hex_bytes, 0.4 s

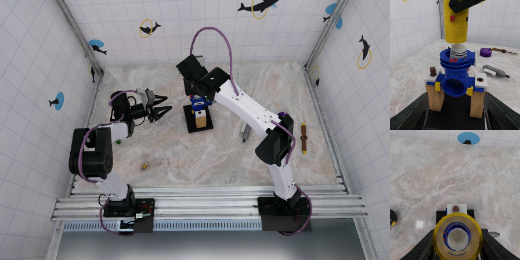R -24 679 592, -12 70 70, 99 1 16, 39. L -149 749 551, 93 8 37, 37 0 -93, 50. Camera 945, -4 87 49, 100 4 0

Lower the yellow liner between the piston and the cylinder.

78B81484C81D7DE7E5B26800800800800800800797
